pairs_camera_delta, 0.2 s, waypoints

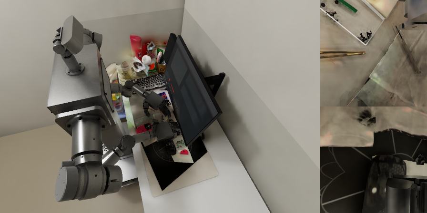R 35 175 1029, -3 41 91, -99 -16 4, 121, tips -60 -29 152, -101 -166 147, -76 -186 143, -6 -90 64. L -26 60 1109, -17 71 69, 98 20 3, 97, tips -59 61 142, -81 170 130, -59 194 128, -11 105 32. Camera 973, 0 -57 -82

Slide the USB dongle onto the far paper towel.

R: position x=-1 y=-2 z=+1 rotation rx=+0.4 ry=+0.1 rz=+0.4 grip=+3 thumb thumb_x=+0 thumb_y=+0 thumb_z=+0 index index_x=+0 index_y=+0 index_z=+0 middle middle_x=+0 middle_y=+0 middle_z=+0 ring ring_x=+0 ring_y=+0 ring_z=+0 | L: position x=-2 y=+1 z=+1 rotation rx=+0.4 ry=-0.2 rz=+0.3 grip=+2 thumb thumb_x=+0 thumb_y=+0 thumb_z=+0 index index_x=+0 index_y=+0 index_z=+0 middle middle_x=+0 middle_y=+0 middle_z=+0 ring ring_x=+0 ring_y=+0 ring_z=+0
